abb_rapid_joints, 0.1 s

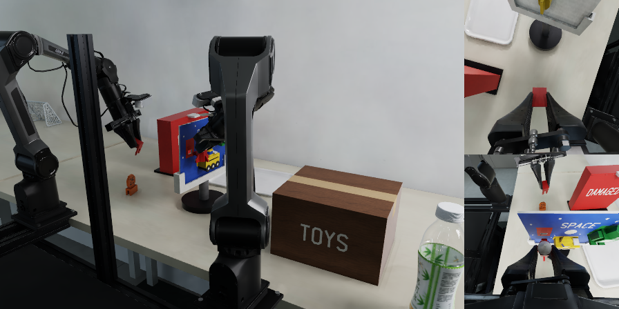R joints 24 90 -58 51 54 -93, 250 -34 201, 3 71 -71, 100 -3 1, 27. L joints 2 81 -52 -23 61 84, 260 227 168, 15 -34 -93, -95 -31 -4, 23. Camera -507 -614 491, 79 52 -31, 55 -84 0
T_ROB_R: MoveAbsJ [23.9,89.6,-57.9,51.2,54.3,-92.6], vmax, fine, tool0;
T_ROB_R: g_MoveTo 27.0;
T_ROB_L: MoveAbsJ [1.8,81.5,-51.9,-23.3,60.9,83.7], vmax, fine, tool0;
T_ROB_L: g_MoveTo 23.5;

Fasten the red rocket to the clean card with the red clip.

T_ROB_R: MoveAbsJ [24.4,90.5,-58.6,51.8,54.7,-92.9], vmax, fine, tool0;
T_ROB_R: g_MoveTo 0.0;
T_ROB_L: MoveAbsJ [-2.5,80.5,-53.2,-31.7,62.7,88.2], vmax, fine, tool0;
T_ROB_L: g_MoveTo 0.0;
